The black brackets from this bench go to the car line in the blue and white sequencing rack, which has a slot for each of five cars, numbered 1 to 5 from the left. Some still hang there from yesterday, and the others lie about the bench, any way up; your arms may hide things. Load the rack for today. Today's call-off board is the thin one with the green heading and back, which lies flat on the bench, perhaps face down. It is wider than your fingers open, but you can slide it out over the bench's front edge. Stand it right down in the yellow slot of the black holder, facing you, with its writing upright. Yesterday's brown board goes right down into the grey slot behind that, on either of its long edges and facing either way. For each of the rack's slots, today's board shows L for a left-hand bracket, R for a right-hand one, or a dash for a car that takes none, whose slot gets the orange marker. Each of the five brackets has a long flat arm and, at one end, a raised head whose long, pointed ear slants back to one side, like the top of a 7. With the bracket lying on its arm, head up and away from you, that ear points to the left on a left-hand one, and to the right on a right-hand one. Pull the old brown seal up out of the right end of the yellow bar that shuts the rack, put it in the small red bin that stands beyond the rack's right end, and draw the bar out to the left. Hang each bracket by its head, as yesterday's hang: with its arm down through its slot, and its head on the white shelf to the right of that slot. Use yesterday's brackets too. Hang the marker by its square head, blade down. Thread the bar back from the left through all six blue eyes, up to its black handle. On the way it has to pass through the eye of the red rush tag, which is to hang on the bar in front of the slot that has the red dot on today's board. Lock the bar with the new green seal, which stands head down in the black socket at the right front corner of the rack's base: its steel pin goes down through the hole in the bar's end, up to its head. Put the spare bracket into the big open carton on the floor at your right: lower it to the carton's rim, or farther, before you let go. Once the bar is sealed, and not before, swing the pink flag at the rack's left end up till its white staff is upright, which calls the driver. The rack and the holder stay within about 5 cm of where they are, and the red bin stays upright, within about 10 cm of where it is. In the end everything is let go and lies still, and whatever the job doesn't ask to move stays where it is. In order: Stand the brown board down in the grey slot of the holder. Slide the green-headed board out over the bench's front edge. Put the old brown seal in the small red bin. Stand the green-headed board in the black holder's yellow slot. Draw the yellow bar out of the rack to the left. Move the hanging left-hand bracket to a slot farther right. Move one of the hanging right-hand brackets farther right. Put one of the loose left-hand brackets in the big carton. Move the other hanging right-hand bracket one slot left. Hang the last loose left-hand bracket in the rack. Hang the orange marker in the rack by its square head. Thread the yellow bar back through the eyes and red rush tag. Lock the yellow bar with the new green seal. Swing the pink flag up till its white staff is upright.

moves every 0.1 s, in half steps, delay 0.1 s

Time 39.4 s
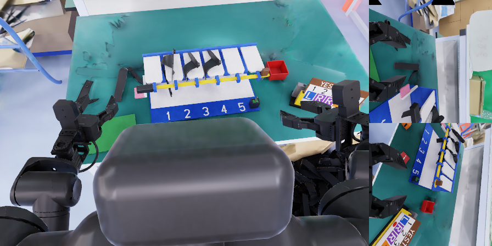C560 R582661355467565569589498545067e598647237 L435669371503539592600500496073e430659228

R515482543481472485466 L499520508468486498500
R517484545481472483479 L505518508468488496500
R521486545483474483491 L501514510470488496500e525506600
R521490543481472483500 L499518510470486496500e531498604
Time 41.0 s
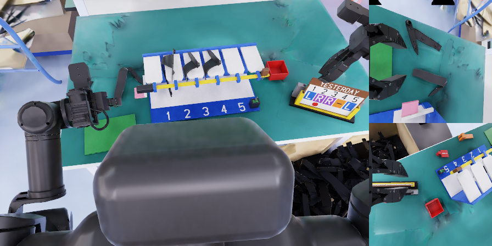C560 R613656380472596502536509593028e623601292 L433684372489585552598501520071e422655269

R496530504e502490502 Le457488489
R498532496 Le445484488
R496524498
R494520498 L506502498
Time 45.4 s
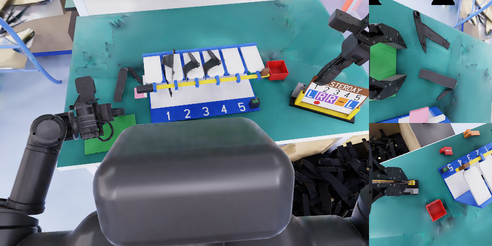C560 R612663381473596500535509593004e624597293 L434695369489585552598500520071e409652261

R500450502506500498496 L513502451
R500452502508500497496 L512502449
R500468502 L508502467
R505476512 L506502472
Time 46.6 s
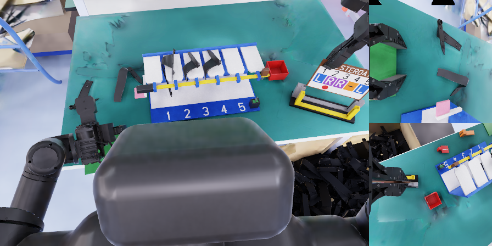C560 R614650387474596506535504594004e623593295 L437695353489584552598500520071e408653246

R503500514 L503502486
R501500510 L503502488
R500498506 L501502492
Re498490504 L502502496
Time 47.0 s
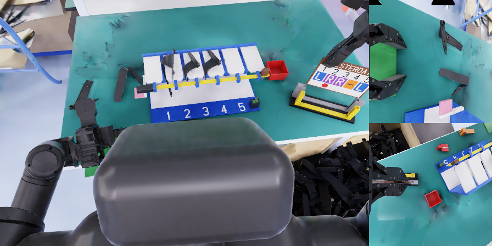C560 R615651389474596506535504594004e621593297 L438695351489585552598500520071e408653244

Re500490502
hold
hold
hold
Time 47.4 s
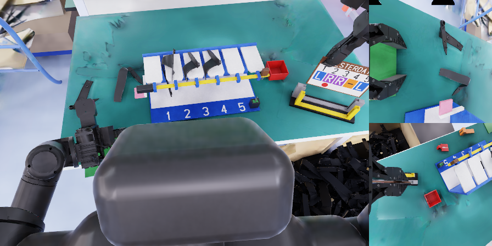C560 R614650389474596506535503594004e621592298 L438695351489585552598500520071e408653244

hold
hold
hold
hold
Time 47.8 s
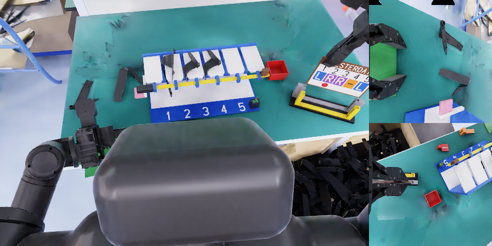C560 R614650389474596506535503594004e621592298 L438695351489585552598500520071e408653244

hold
R500506500
R500510498498500500496
R500514496
R498516498
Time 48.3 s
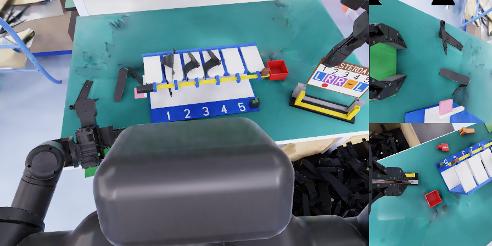C560 R615651389474596506535504594004e621592298 L438695351489585552598500520071e408653244

R496516500496498500496
R496516498
R498510500
R500510500
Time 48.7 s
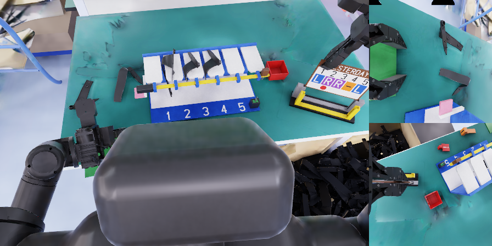C560 R615654389474597504534505594004e621592299 L438695351489585552598500520071e408653244

R498514500e498492504
R496516498498500500496e496492504
R502512500
R500510500498500500496
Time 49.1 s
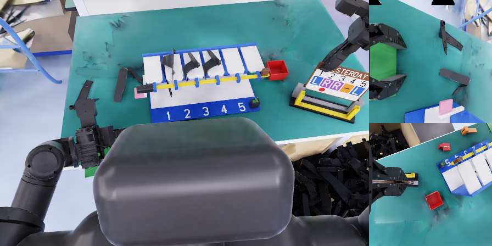C560 R614656389474597503534506594004e620592299 L438695351489585552598500520071e408653244

R500514500
R498516500496500500496
R498514500
R498512500
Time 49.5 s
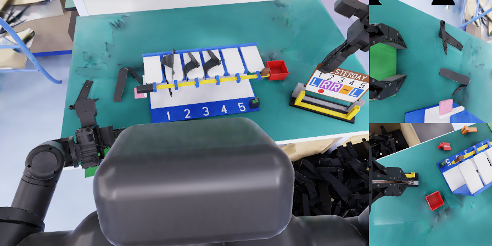C560 R615658389474596502535507593004e620592300 L438695351489585552598500520071e408653244

R500514500
R498516498
R498516498
R498516498
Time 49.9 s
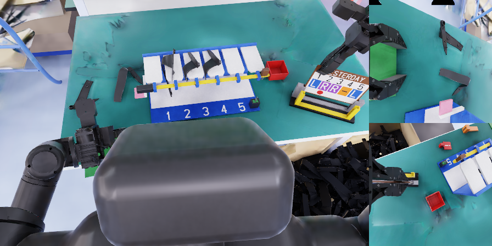C560 R615660389474596502535508593004e619593301 L438695351489585552598500520071e408653244

R500516498498498500496e496494506
R500516500e495492508
R500508500
R500510500
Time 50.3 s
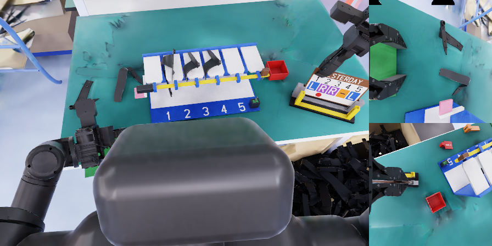C560 R615663389473596501534509594004e619592301 L438695351489585552598500520071e408653244

R500512500
R500514500498500500496
R498516498
R498516498
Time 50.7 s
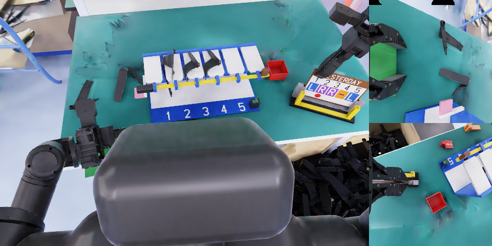C560 R615665389473596501534509594004e618593301 L438695351489585552598500520071e408653244

R498516498
R498514498
R498510498
R498506498
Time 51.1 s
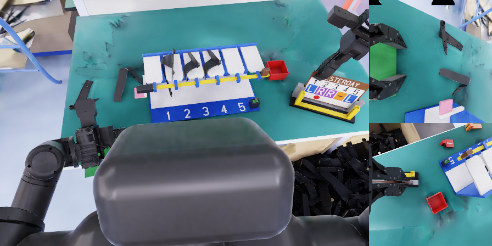C560 R615667389473596500534509594004e618594302 L438695351489585552598500520071e408653244

R500504500
R500504500
R498504498
R498504498
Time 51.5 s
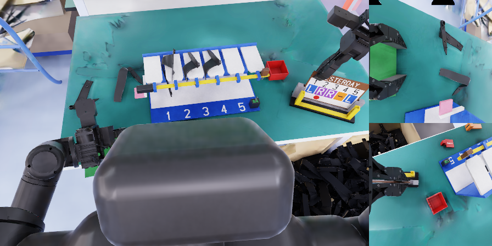C560 R615667389473596500534509594004e618594302 L438695351489585552598500520071e408653244

R500504498
R500504498
R500504498
R500504498498500500514 L500488504500498500460
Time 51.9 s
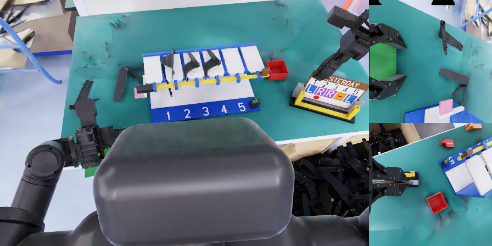C560 R614667389473596500534509594004e618594302 L438695351489585552598500520071e408653244

R500504500498500500513 L499476510500498500460
R498502500500500500511 L495450510502502500466
L494428506504504500484
L493440509506502502494
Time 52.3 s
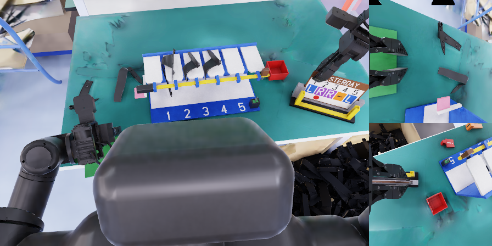C560 R614668389474596500534509594016e618594302 L438689350489585551598500519032e406652246

R508476499 L487468493512514503500e456472473
R512454501 L480482473518526505500e441458434
R514432505502500500500 L471490462519530509500
R508424503502498502500 L475494458519532509500
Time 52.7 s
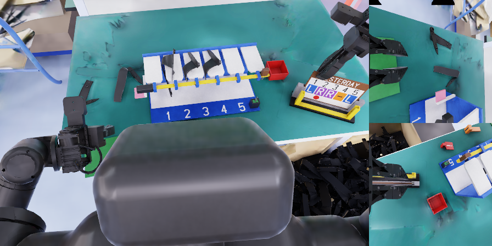C560 R616662388473596499534510594016e618592302 L435683348495580560600502506029e398646239

R476440502506490504500 L477494462517528509500
R446462500510484505500 L481496465513522507500
R438476496508482505500 L486498471512520505500
R437482494506482506500 L486496473512520505500
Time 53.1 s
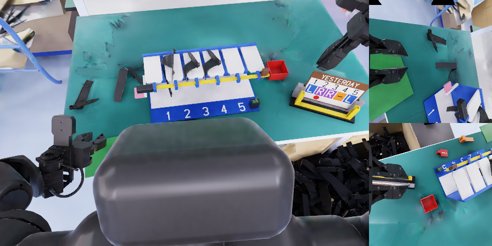C560 R609652388470595501526508596016e620589300 L431683341503572569599508487029e391635222

R431486495506482506500 L486496471512520505500
R429486495508482505500 L484494473512520505500
R431486493506480506500 L484494471511520507500
R429484493506480506500 L482490473513520509500
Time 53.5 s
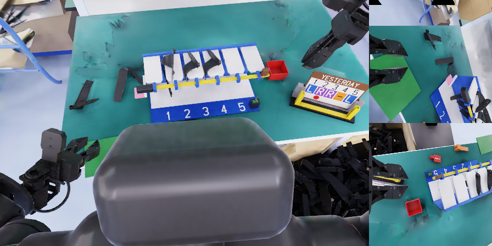C560 R596649387466594501513504599016e622589298 L428682336511566575595514473029e388623210

R427484495506480504500 L484488475513520507500
R428482497504476502500 L480486473513520507500
R426478499502474500500 L476480474517520511500
R440478502502480500500 L478484477515516509500
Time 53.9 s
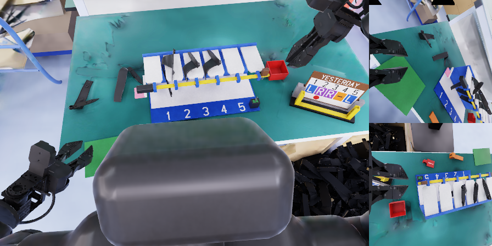C560 R582646385464593498498501600016e620589299 L425678331520558579589523461029e388613202

R452480503502484498500 L476478476515518511500
R460482503502486496500 L472464474521524515500
R472488504502490498500e491482511 L468456472523524516500
R490496503e498482502 L466454472523522516500
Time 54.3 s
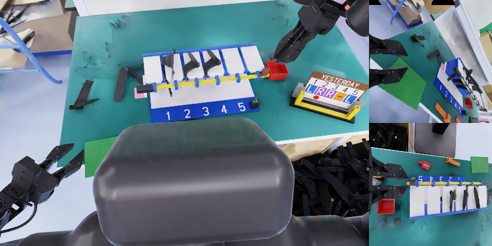C560 R572643386466594495487501599016e617588303 L421672325528549582579537451029e391607195

R504498502 L468450476523520518500
L468450478525520518500
L475458480525522518500
L475470480525520520500
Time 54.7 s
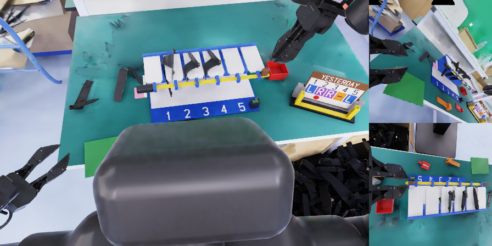C560 R572642386466594494486501599016e617586304 L417662320537538585565555447029e394604191

L481480481527520518500e508528501
L485488483527520518500e505536508
L489504485527518518500
Re502486498 L493512486527518516500
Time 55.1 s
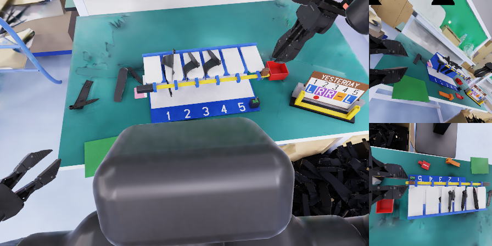C560 R572642386466594495486501599016e617586304 L414659315545527585548573451029e395609192

Re502484498 L501526488527518516500
R504498500 L505534490529518516500
L509546491529518516500
L510554493529518516500
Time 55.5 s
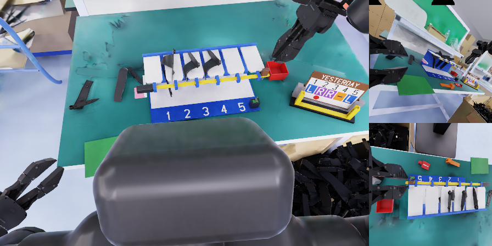C560 R572642386466594495486500599016e617585304 L415666311555517582531587461029e395621199

L512556495529518514500
L512556497531516514500
L512552499531516514500
L506540506529512512500e507534544
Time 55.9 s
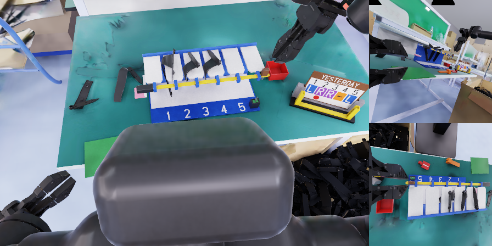C560 R572642386466594495486500599016e617584304 L420681307565509575515596476029e400637209

L503526508523510508500e479494520
Re500486500 L514530495517514509500
Re500484500 L517530491513512509500
R504500502 L514524497511508507500
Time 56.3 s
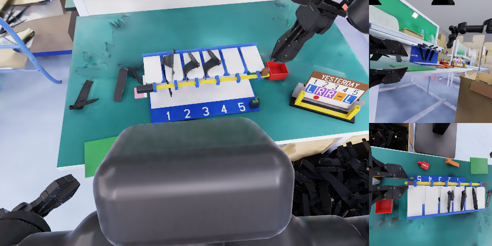C560 R572642386466594495486501599016e617583304 L420688307570502572507599490029e399639214

L510518499508508505500e480486507
L508514499506506504500e480486507
L506516494504504504500
L506516494504504504500
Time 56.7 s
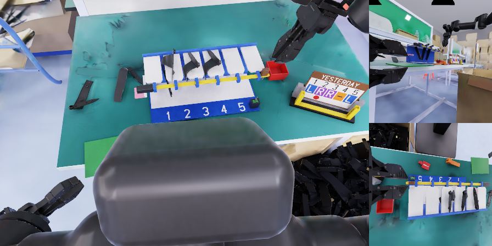C560 R572642386467594495486501599016e617583304 L422691307573501569503600496029e397638216

L504512498504504504500
L504510502504504502500
L504510502506504502500
L502506502
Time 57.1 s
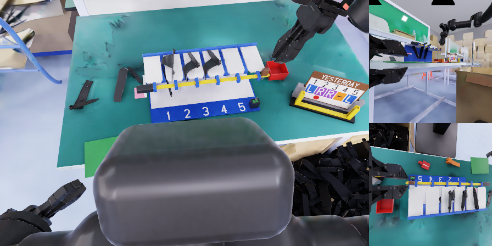C560 R572642386466594495486500599016e617582304 L423694306575500567501600499029e396638216

hold
Re500488498
Re500490498
hold
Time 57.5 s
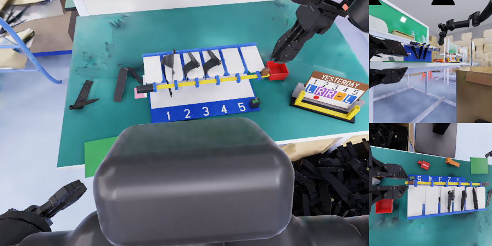C560 R572642386466594495486500599016e617581304 L423695306575499566501600500029e396638217

hold
hold
hold
hold
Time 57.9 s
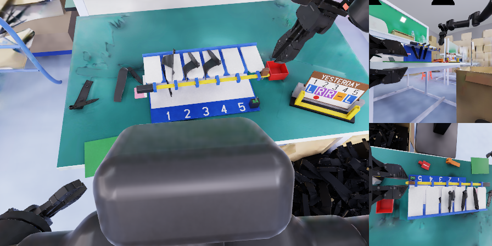C560 R572642386467594495486501599016e617581304 L423694306575499566501600500029e396638217

hold
hold
R492516499500500500513 L513500513
R486534499500500500513 L526500524
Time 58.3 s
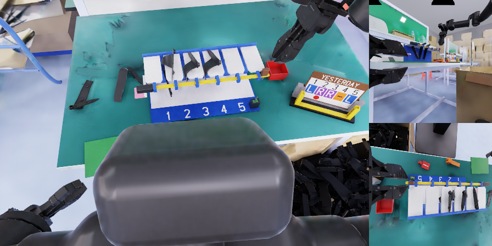C560 R572643386466594495486500599018e617581304 L423695306575500566500600500029e396638217

R490528495498498500510 L523494518
R492526495 L521496515
R490526497 L523498516
R490528495 L525496518500498500500
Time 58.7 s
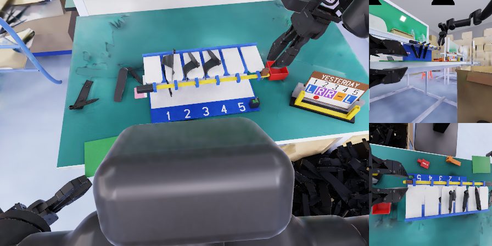C560 R570648386466594495486500599029e617583304 L427695310575500566500600500029e398640218

R492522495 L519496515
R492518497 L513496511
R492516497 L511496511
R494516496 L513496509
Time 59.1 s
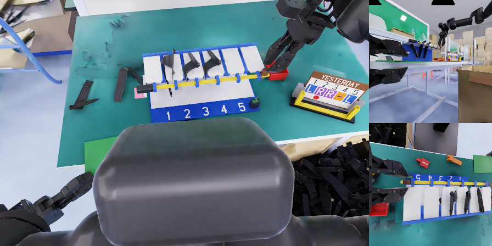C560 R568651386466594495486500599029e616584304 L430695313574501567500600499029e400642218

R496514496 L515498507
R494514496 L515498507
R494514498 L515498509
R496510498 L510496505
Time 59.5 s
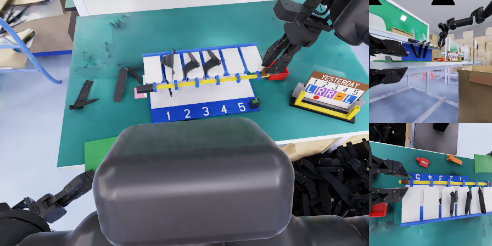C560 R567654386466594495485500599029e616584305 L432695314574501567500600499029e401643219

R498506498 L506496502
R498504498 L504498500
R500504498
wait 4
R500500498500500500471 L502500500500500500472
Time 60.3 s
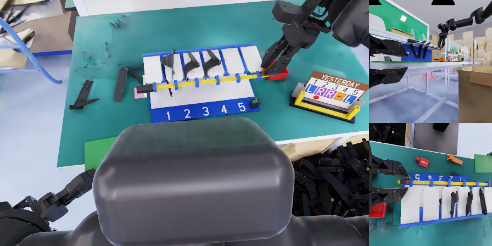C560 R567655386466594495485500599029e616585305 L433694315574500567500600500029e401644219

R500500498500500500471 L502500500500500500472
R500500500500500500480 L500500500500500500481
R502500500502500500489
R500500500502500500489
